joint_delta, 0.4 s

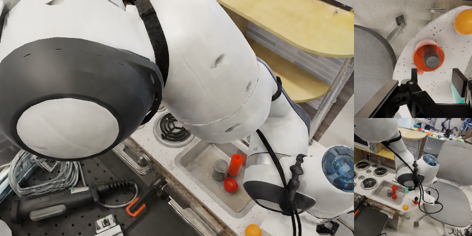R joints -26 52 -8 -100 29 156 -67, 548 -375 100, 13 2 -99, -18 98 0, 52. Camera 181 -373 856, 39 42 -82, 73 -68 0

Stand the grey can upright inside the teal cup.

R494541508537500506496499
